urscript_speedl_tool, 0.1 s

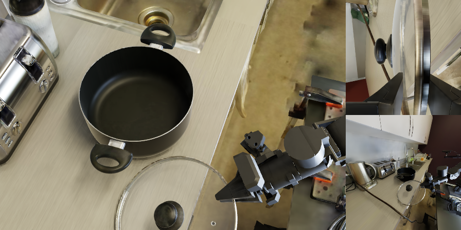R 94 737 253, -86 43 -26, 41 90 14, 16. Camera 830, 0 86 51, 100 0 0

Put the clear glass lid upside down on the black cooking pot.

speedl(in_tool([-0.016, -0.130, -0.118, -0.74, -0.04, -0.04]), a=5)
rq_move(255)
